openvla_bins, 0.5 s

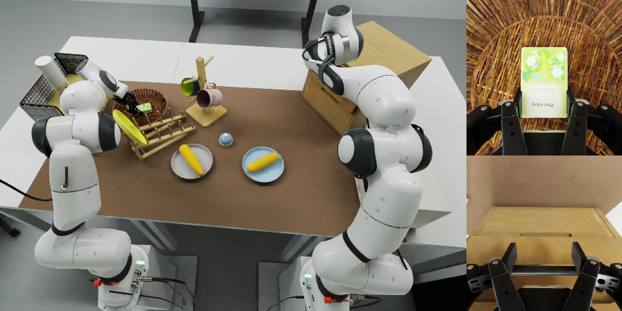R 409 -317 1099, 22 43 88, -50 -72 48, 72. L -484 -237 1313, 40 37 84, 33 79 -51, 50. Camera 998, 0 -54 -84

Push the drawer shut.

128 128 128 128 128 128 209 128 128 127 128 128 128 27
